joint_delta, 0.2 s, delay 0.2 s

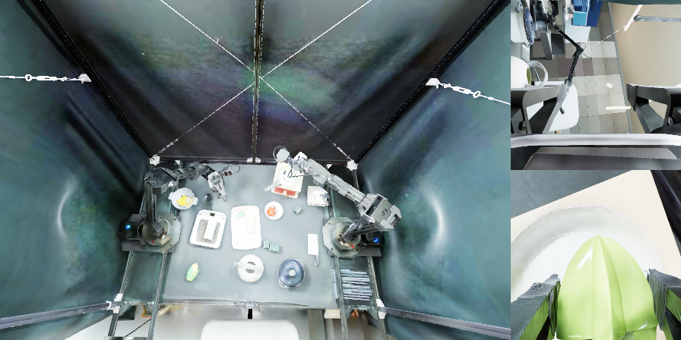R joints -44 -6 16 -5 51 -9, 294 -170 201, 37 29 -88, 83 -54 18, 42. L joints 56 25 25 -87 109 47, 135 129 208, -75 -63 23, 19 12 97, 64. Camera -218 7 1238, 44 -1 -90, 2 -100 2

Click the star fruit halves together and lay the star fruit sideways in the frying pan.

R477518527557454467493 L500500500500500500501
